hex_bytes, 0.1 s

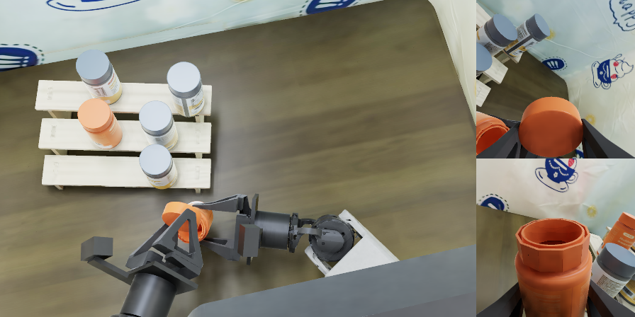R -63 930 173, -99 6 11, 8 -36 93, 50. L -79 792 147, 28 28 92, 57 -82 8, 50. Camera 1065, 0 96 29, 100 0 0

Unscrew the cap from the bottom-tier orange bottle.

7477B682486681591399280080080080080080099D
